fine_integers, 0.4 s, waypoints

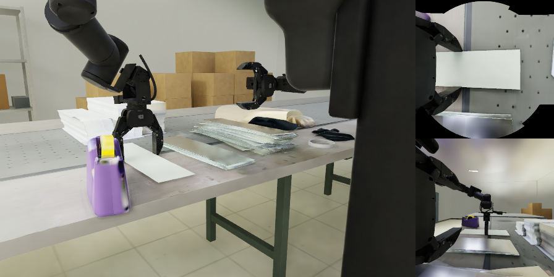R 355 -85 195, 0 100 0, 0 0 -100, 107. L 415 227 -9, 0 0 -100, 1 -100 0, 101. Camera -399 581 254, 78 -58 -22, -59 -80 0
35503,-8531,19489,-15702,-15,-19,10738,41531,22702,-852,31414,93,40,10074

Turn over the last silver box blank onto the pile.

35604,-7287,19436,-15703,-22,-26,10798,40993,20124,8105,27859,23,-49,8978
